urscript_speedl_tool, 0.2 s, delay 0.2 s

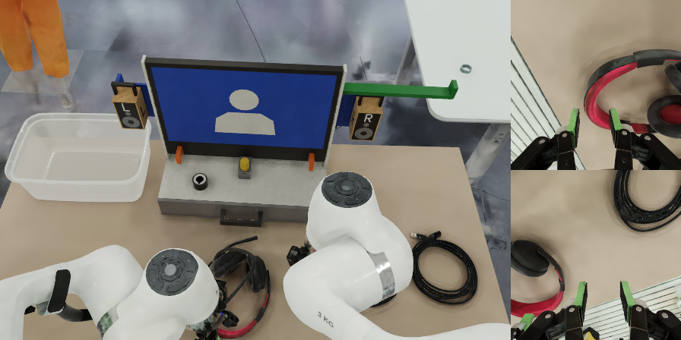R 124 871 339, -1 100 0, 90 1 -44, 39. L -76 938 280, 10 99 8, 25 -11 96, 37. Camera 1009, 0 82 58, 100 0 0

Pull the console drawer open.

speedl(in_tool([-0.063, -0.099, 0.048, -0.02, 0.01, 0.02]), a=5) # right
rq_move(136) # right
speedl(in_tool([0.107, 0.078, -0.040, -0.24, 0.09, -0.09]), a=5) # left
rq_move(144) # left
